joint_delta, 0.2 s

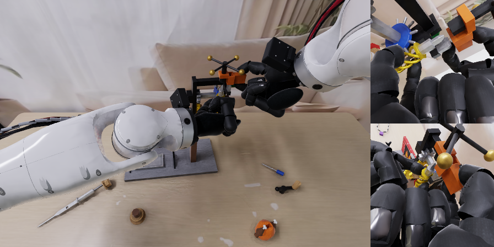R joints -9 -33 16 -105 157 20 -71, 548 -134 376, 85 51 -8, 9 -1 100, 18, tips -6 -136 199, 10 -160 199, -4 -123 119, -5 -129 104, 21 -117 97. L joints 32 -61 -13 -95 147 -10 11, 541 -96 303, 94 -10 -33, -10 -99 2, 12, tips -8 146 201, 8 159 187, -4 127 108, 4 136 94, 15 128 80. Camera 161 -10 622, 70 1 -72, 0 -100 -1

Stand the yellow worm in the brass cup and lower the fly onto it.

R508503484497498497509482t500500500i500500500r500500500l500500500 L500500500500500500500488t500500500i500500500
